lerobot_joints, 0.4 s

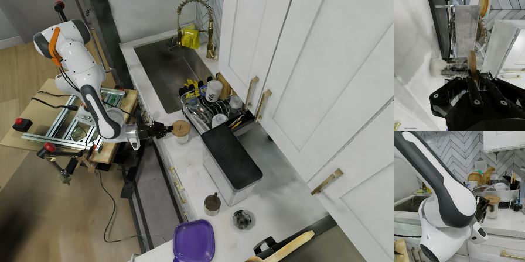R joints -55 5 15 -148 122 104 -67, 543 -191 108, 96 28 0, 0 -1 100, 11. Camera 796 -838 1092, -10 55 -83, 98 18 -1
{"j1.pos": -54.6, "j2.pos": 4.9, "j3.pos": 14.5, "j4.pos": -147.6, "j5.pos": 121.6, "j6.pos": 104.3, "j7.pos": -67.5, "grip.pos": 13}

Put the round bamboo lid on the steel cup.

{"j1.pos": -55.2, "j2.pos": 5.4, "j3.pos": 15.0, "j4.pos": -147.1, "j5.pos": 121.5, "j6.pos": 104.7, "j7.pos": -67.7, "grip.pos": 0}
